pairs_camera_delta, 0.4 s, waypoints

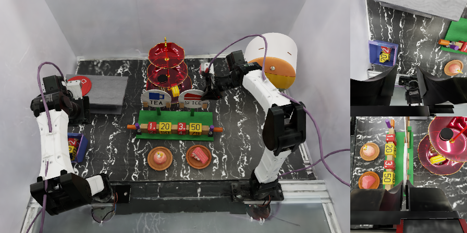R 113 -84 930, -85 25 47, 5 -85 53, 4. L -351 19 851, -5 6 100, 99 -14 6, 45. Camera 940, -2 -51 -86

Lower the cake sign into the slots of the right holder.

R: position x=+1 y=+0 z=-1 rotation rx=-0.1 ry=+0.0 rz=+0.1 grip=+32 | L: position x=+1 y=-33 z=-29 rotation rx=+1.7 ry=+1.4 rz=+1.8 grip=+8
